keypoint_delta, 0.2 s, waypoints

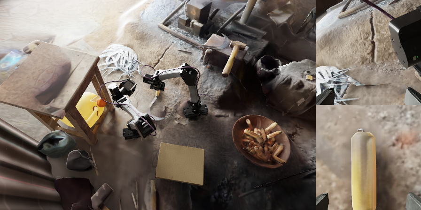R 7 1202 912, 9 90 42, 98 -1 -20, 63. L -182 1011 810, 49 14 86, 77 40 -50, 58. Camera 1280, 0 85 52, 100 0 0

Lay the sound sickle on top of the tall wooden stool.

R494495500505501500496500502 L500501500500499500499501500
